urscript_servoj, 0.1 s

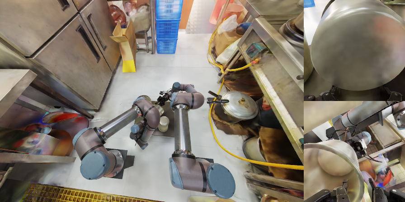R joints 89 6 33 -48 -44 -58, 573 33 198, -66 74 -12, 23 36 90, 38. L joints 49 16 104 -263 -87 -181, 458 76 78, 63 -48 -61, -61 -79 -1, 74. Camera 61 -18 1204, 48 10 -87, 9 -99 -6
servoj([1.5511, 0.1040, 0.5726, -0.8463, -0.7616, -1.0094]) # right
rq_move(144) # right
servoj([0.8524, 0.2854, 1.8192, -4.5960, -1.5261, -3.1603]) # left
rq_move(41) # left

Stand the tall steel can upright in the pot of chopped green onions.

servoj([1.5594, 0.0884, 0.6002, -0.8597, -0.7554, -1.0080]) # right
rq_move(255) # right
rq_move(42) # left
